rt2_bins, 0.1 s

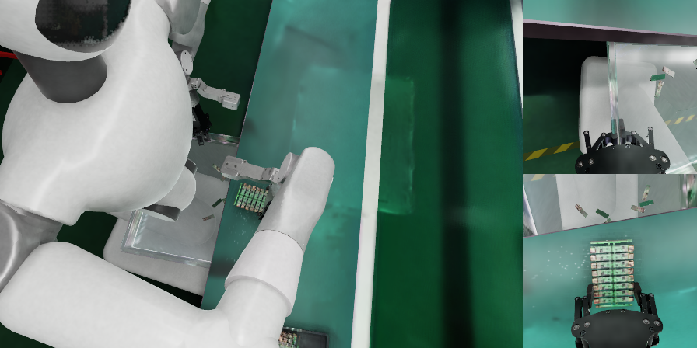R 249 52 43, -28 0 -96, -1 100 0, 64. L 3 218 -65, 33 -26 -91, 13 -94 31, 3. Camera 308 -167 842, -11 33 -94, 95 32 0

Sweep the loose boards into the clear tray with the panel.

0 130 127 128 128 128 128 169 128 128 128 128 128 128 255
